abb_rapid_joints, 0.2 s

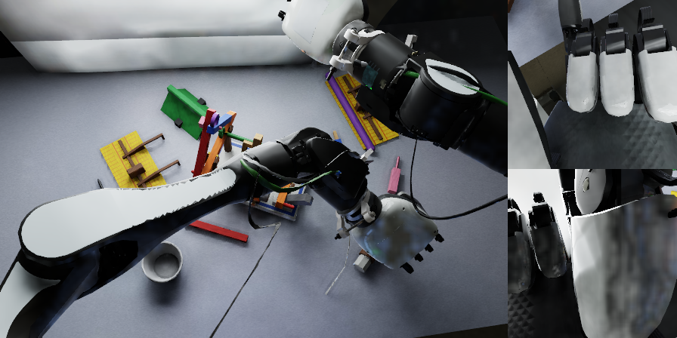R joints -1 -69 62 -68 -19 -47, 577 -102 271, 51 -18 -84, -69 -67 -27, 18, tips 23 95 79, 27 55 84, 23 74 8, 40 72 -2, 58 70 -13. L joints 18 -109 92 -61 58 -166, 352 -180 79, 8 -4 -100, -66 -75 -3, 47, tips 34 -108 71, 36 -39 79, 15 -76 6, 30 -74 -6, 46 -72 -18. Camera 166 40 744, 40 -2 -92, -6 -100 0
T_ROB_R: MoveAbsJ [-1.2,-68.7,62.0,-67.8,-19.3,-46.6], vmax, fine, tool0;
T_ROB_R: g_MoveTo 17.9;
T_ROB_R: Set_thumb [23.1,95.2,79.1];
T_ROB_R: Set_index [27.1,54.7,84.5];
T_ROB_R: Set_middle [23.1,74.4,8.0];
T_ROB_R: Set_ring [40.5,72.0,-2.4];
T_ROB_R: Set_little [57.7,69.6,-13.0];
T_ROB_L: MoveAbsJ [18.5,-108.9,92.1,-60.7,57.8,-165.5], vmax, fine, tool0;
T_ROB_L: g_MoveTo 46.8;
T_ROB_L: Set_thumb [34.0,-108.1,70.8];
T_ROB_L: Set_index [36.1,-39.1,79.3];
T_ROB_L: Set_middle [15.0,-75.9,5.8];
T_ROB_L: Set_ring [30.1,-74.2,-5.6];
T_ROB_L: Set_little [45.5,-72.4,-17.9];

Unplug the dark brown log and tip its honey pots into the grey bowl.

T_ROB_R: g_MoveTo 23.7;
T_ROB_R: Set_thumb [23.1,95.1,79.1];
T_ROB_R: Set_index [27.1,55.3,84.3];
T_ROB_L: MoveAbsJ [19.5,-113.6,98.7,-62.2,61.8,-165.0], vmax, fine, tool0;
T_ROB_L: g_MoveTo 44.3;
T_ROB_L: Set_thumb [33.9,-108.7,70.8];
T_ROB_L: Set_index [36.1,-38.6,79.4];
T_ROB_L: Set_middle [14.9,-75.9,5.7];
